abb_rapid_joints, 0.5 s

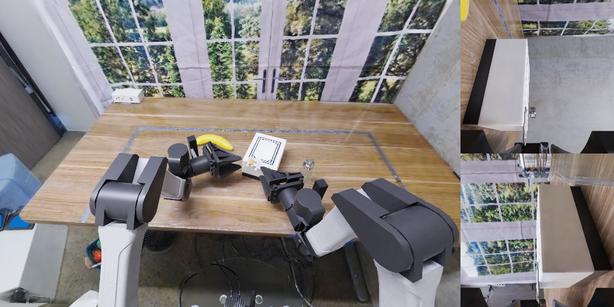R joints 22 121 38 81 6 90, 446 -37 87, 96 28 -3, -3 -2 -100, 40. L joints -5 134 70 65 58 -90, 477 42 100, 46 -89 0, -1 0 100, 39. Camera 8 43 617, 70 3 -71, 5 -100 0
T_ROB_R: MoveAbsJ [22.4,121.4,38.3,81.4,6.1,89.6], vmax, fine, tool0;
T_ROB_R: g_MoveTo 40.0;
T_ROB_L: MoveAbsJ [-4.8,134.4,70.1,64.6,57.5,-89.8], vmax, fine, tool0;
T_ROB_L: g_MoveTo 38.6;

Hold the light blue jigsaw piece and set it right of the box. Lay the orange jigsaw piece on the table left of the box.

T_ROB_R: MoveAbsJ [22.5,125.3,44.9,79.3,6.2,89.9], vmax, fine, tool0;
T_ROB_R: g_MoveTo 37.0;
T_ROB_L: MoveAbsJ [-8.7,139.2,73.2,63.5,53.9,-90.5], vmax, fine, tool0;
T_ROB_L: g_MoveTo 37.8;
